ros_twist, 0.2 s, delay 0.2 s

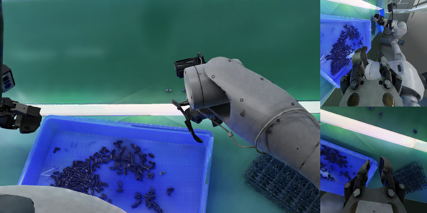R 442 -187 99, 28 10 -95, 28 -96 -2, 27. L 382 184 209, 5 -95 -31, 2 -31 95, 28. Camera -3 -199 858, 53 14 -84, 7 -99 -12

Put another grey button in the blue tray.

right_twist: {linear: {x: 0.172, y: -0.180, z: -0.062}, angular: {x: -0.02, y: 0.05, z: -1.06}}
right_gripper: {position: 0.028}
left_twist: {linear: {x: 0.000, y: 0.000, z: 0.000}, angular: {x: 0.00, y: 0.00, z: 0.00}}
left_gripper: {position: 0.028}
